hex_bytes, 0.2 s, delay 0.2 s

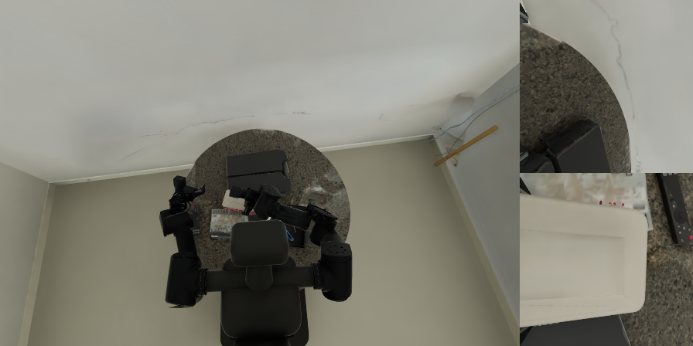R -96 1274 338, -40 91 8, 18 -1 98, 98. L -353 1223 440, 21 55 81, 97 -2 -24, 107. Camera 1385, -1 93 37, 100 2 0

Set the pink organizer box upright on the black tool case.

7769557BF7638009353FF800800800800800800000
